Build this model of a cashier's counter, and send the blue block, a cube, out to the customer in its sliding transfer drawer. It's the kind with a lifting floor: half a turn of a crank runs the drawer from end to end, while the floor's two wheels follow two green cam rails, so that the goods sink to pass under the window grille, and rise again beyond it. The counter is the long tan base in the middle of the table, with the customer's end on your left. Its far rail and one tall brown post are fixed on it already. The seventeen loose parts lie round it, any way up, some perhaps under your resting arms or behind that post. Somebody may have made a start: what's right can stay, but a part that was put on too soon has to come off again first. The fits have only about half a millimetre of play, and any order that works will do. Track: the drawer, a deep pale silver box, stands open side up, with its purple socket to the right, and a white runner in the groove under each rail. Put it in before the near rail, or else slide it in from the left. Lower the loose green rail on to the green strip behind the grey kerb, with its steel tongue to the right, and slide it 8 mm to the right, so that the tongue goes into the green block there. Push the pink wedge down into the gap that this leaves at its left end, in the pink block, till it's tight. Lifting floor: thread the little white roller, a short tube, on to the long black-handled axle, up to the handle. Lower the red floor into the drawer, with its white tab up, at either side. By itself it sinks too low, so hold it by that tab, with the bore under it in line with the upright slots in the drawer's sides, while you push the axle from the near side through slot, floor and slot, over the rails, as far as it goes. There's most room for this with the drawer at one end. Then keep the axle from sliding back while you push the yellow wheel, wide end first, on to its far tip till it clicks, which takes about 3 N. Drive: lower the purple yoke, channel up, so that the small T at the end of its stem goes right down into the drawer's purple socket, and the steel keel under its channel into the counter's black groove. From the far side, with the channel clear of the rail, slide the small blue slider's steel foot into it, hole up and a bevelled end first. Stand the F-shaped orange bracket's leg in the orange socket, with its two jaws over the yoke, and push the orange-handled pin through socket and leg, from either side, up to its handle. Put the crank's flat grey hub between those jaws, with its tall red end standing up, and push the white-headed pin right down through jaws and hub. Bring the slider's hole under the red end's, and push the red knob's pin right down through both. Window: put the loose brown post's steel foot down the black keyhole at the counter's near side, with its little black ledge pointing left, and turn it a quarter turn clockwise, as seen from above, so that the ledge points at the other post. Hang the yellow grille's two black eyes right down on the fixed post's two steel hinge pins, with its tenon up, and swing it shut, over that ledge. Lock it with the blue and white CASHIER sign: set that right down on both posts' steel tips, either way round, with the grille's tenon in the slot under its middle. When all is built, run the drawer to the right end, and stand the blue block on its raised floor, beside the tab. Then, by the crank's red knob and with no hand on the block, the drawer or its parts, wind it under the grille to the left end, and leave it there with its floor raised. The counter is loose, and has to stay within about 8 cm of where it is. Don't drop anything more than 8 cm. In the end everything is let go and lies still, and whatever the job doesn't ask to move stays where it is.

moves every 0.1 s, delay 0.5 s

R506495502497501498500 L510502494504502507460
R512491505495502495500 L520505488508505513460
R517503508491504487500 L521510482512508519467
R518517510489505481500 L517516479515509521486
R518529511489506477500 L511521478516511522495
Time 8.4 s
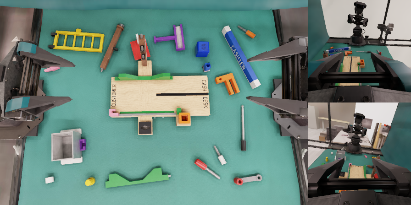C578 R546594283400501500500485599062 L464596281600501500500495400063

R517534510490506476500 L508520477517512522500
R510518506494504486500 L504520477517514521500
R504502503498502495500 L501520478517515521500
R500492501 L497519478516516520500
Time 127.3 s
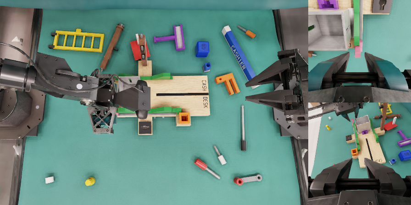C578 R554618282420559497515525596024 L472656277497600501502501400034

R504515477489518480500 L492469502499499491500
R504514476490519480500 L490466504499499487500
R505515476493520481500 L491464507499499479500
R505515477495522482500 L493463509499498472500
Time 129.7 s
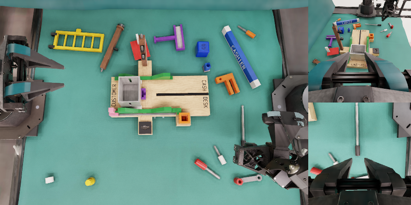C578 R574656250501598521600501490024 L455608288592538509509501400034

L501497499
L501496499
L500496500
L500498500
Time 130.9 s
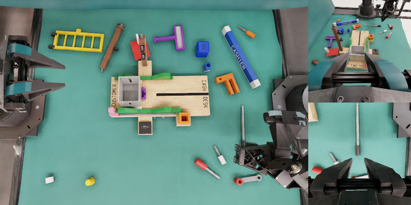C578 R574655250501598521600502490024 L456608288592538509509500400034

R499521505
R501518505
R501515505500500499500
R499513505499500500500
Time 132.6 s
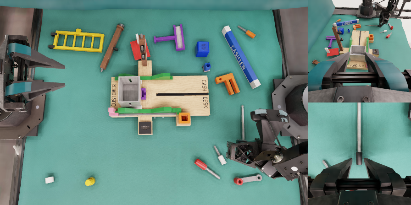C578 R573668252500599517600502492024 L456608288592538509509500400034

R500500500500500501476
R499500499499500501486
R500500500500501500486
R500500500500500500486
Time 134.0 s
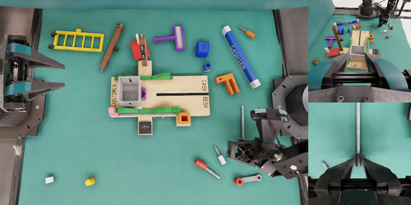C578 R573669252500598518600501492014 L456608288592538508509500400034

R424483484504492521490 L489530449509526517500
R424484482504490522490 L485529452509526516500
R424487480504489522490 L480528454510526516500
R424490478503488522490 L476528455510526515500
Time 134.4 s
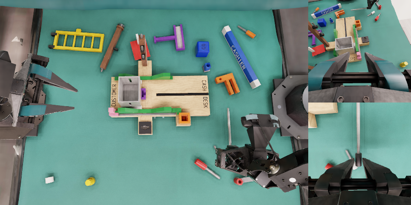C578 R558661248486597520599514498014 L460619274581557491485507401034

R425494474502486521490 L471528457510527515500
R426497471502485521490 L469527460510527514500
R428497467502483520490 L465528464511526514500
R430497463502481520490 L462528466511527514500
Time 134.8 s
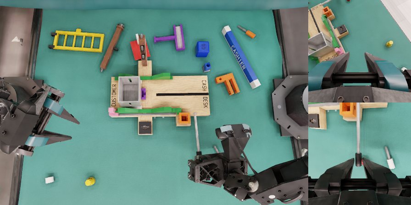C578 R533658244462590523593537510014 L455631256562575476453511413034

R441488467502481519490 L458530470512527514500
R451479471502482518490 L457533473512527513500
R469478482501488512490 L459526476509525509500
R482481490501494507490 L462519478506523506500
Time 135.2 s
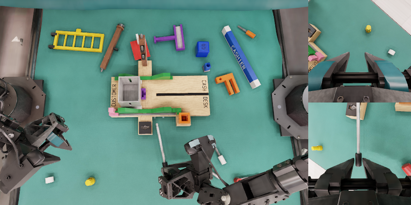C578 R508660236440578518579556525014 L445642242538588471425510434034

R490485495500498504490 L476509486503514504500
R492485496499499504490 L488503494501507502500
R492485497499499504490 L496500499
R493485496499499503490 L497500500
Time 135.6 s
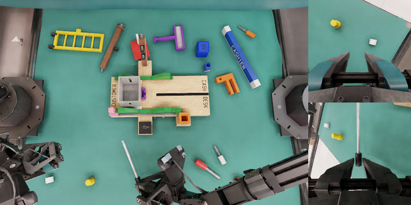C578 R490660226424565506561568541014 L431653232514596476407504463034

R495487497 L497499500
R496491500 L497499501
R498492499 L498499501
R499494499
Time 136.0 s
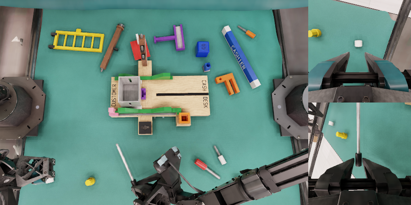C578 R488660225422563504558569543014 L423656227506597478402501479034

R499494499
R499494500
R500496499 L499501501
R500497500 L499502501
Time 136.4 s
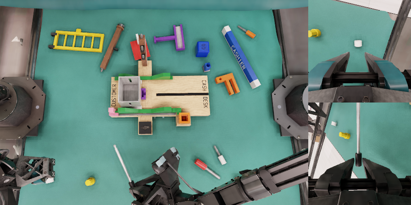C578 R487658224422562503557570543014 L423656227506597478402501479034

hold
hold
hold
L499501501
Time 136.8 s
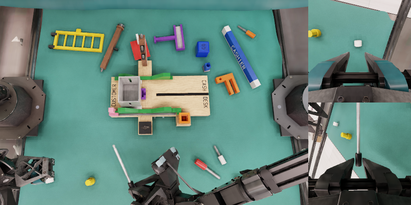C578 R487657224421561503556571543014 L423656227506597477402501479034

L499501501
hold
L497517502503499502500
L495532502506498504500
L497531497504498502500
L500523493
L501517493
L501515495
L502511495499499499500
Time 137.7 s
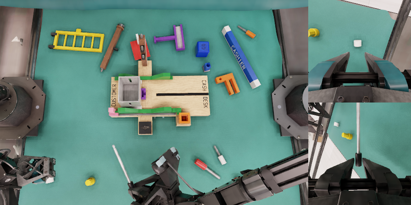C578 R487656224421561503556571543014 L422659227505598479402500479034

L502508494498499498500
L501505494
L500503496498500499500
L500502499
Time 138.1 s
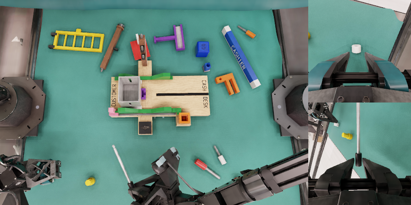C578 R487656224421561503556571543014 L422667226505598481402500478034

hold
hold
hold
hold
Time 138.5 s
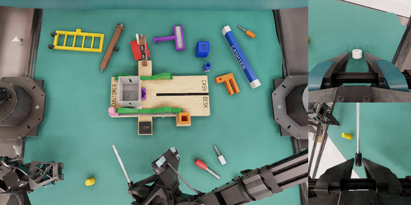C578 R487656224421561503556571543014 L423670224507598479403502477034

hold
hold
hold
hold
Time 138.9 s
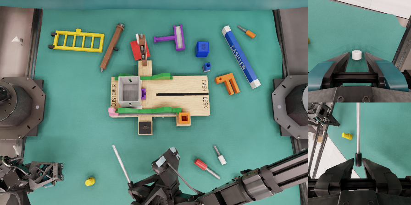C578 R487656224421561503556571543014 L423670223507597478403502478034

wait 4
L500500500500500500466
L500500500500500500466
L500500500500500500480
L500500500500500500481
L500500500500500500481
hold
hold
hold
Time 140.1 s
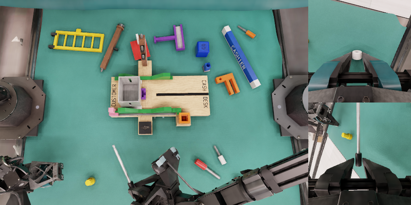C578 R487656224421561503556571543014 L423670223507597478403502478020

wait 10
L509483497499499498490
L518465494498499495490
L538464504501497490490
L552473517506495487490
L559480529509494485490
L562480532509494484490
L561478534509494484490
L561477536510494484490
L560477537511493485490
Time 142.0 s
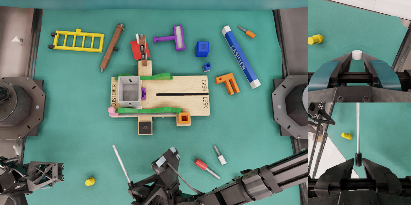C578 R487656224421561503556571543014 L430663225513597481403508477020

L560479537512493486490
L550481534512493488490
L539482531511494489490
L524486517507496492490
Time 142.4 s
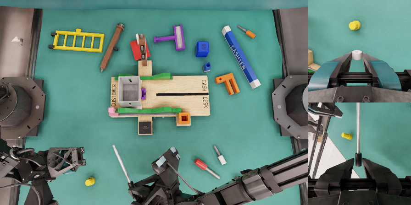C578 R487656224421561503556571543014 L450658238530595495408527473020

L514491505502498495490
L509493499500499497490
L507494497
L507494497
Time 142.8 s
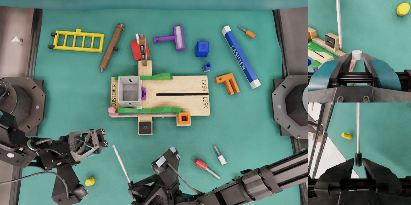C578 R487656224421561503556571543014 L467653252543590512415544471020

L507493497499499497490
L505495497
L502497498
L501498499
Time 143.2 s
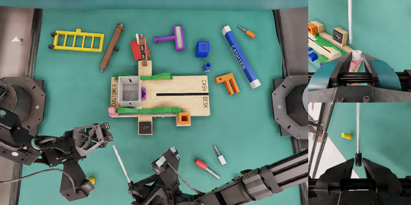C578 R487656224421561503556571543014 L470652255546587517417549472020

hold
hold
L501499498
hold
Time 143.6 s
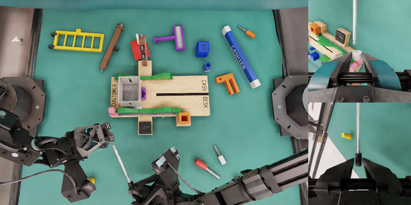C578 R487656224421561503556571543014 L472650255547586517419550471020

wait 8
L501496496501502501490
L502493492502504502490
L501494493501503501490
L499498496
hold
hold
hold
hold
